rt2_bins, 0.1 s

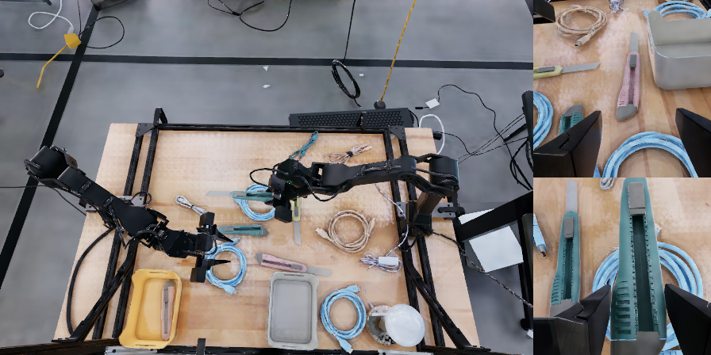R 63 4 95, 4 68 -73, 100 -6 -1, 35. L -117 113 144, -3 -84 -54, -100 5 -3, 47. Camera -295 4 1033, 41 1 -91, 2 -100 0

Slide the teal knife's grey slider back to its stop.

0 123 127 129 128 128 128 255 128 127 128 128 128 128 101
